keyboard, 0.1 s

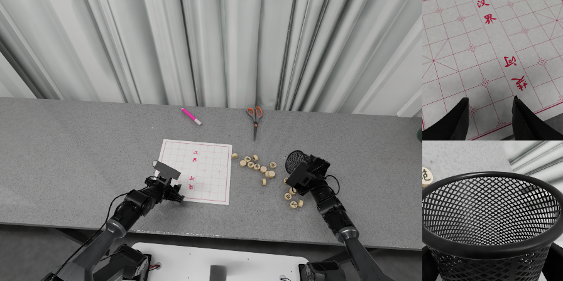R 348 789 424, 3 52 86, 47 -76 45, 84. L -134 828 372, 28 76 59, 88 4 -47, 37. Camera 905, 0 82 57, 100 0 0

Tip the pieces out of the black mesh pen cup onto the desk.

R> d4 f2 w5 e2 j3 x24 L> d8 w3 k1 e1 x1
